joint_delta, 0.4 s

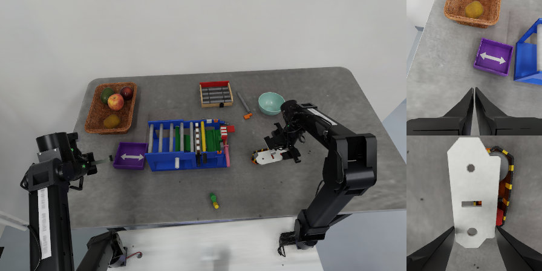R joints -2 96 67 -58 -2 -99, 306 -308 70, 1 -1 -100, 99 16 1, 52. L joints 14 52 61 -62 7 3, 233 349 227, 57 7 -82, 15 -99 2, 0. Camera -134 23 865, 57 -4 -82, -8 -100 -1

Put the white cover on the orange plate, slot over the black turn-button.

R502514514499498502459
